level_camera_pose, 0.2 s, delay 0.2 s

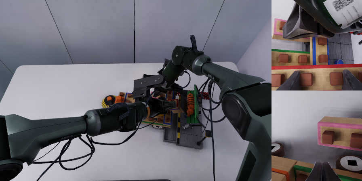R 82 598 382, -31 95 -3, 94 30 -17, 0. L 85 544 302, 51 68 53, 85 -51 -15, 45. Camera 704, 0 83 55, 100 0 0
R520650345469595497594530483000 L521636325551568553585449485045

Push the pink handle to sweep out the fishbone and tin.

R521653342471595494595529489000 L521636325551568553585449485000
